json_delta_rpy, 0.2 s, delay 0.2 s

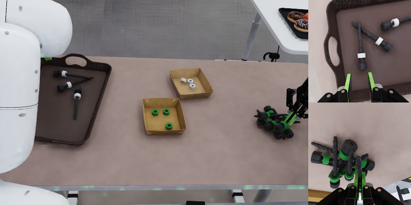R 378 -329 55, -25 42 -87, -86 -51 0, 8. L 662 459 92, -9 -33 -94, -97 25 0, 35. Camera -256 197 709, 73 -10 -67, -7 -99 8

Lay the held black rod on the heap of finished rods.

{"right": {"position": {"x": -0.1, "y": 0.6, "z": -4.6}, "grip": 0.00}}
